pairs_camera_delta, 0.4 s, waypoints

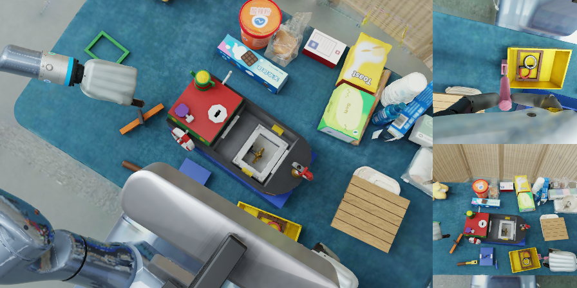R 207 263 834, 1 14 99, -94 -33 5, 15, tips -12 104 110, -28 122 133, -31 81 85, -49 78 81, -63 79 64. L -211 -106 874, -5 33 94, 96 27 -4, 37, tips 18 96 122, 36 128 136, 29 80 71, 47 78 67, 63 84 55. Camera 1083, 0 -17 -99

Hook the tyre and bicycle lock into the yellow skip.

R: position x=+1 y=+4 z=+27 rotation rx=+0.0 ry=+0.1 rz=+0.2 grip=-15 index index_x=+0 index_y=-1 index_z=+0 ring ring_x=+0 ring_y=+0 ring_z=+0 | L: position x=+0 y=+0 z=+0 grip=+4 thumb thumb_x=+0 thumb_y=+0 thumb_z=+0 index index_x=+0 index_y=+0 index_z=+0
